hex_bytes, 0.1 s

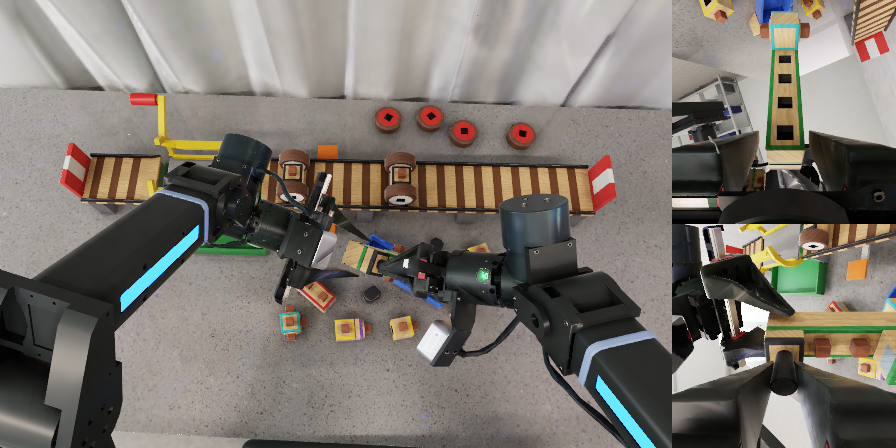R 61 592 149, -79 57 22, 59 80 5, 16. L 20 619 173, 90 37 -22, 35 -33 88, 46. Camera 845, -1 94 33, 100 1 0

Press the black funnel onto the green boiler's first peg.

8028077FC7FC8027EDFFF8068017EF80080080070B
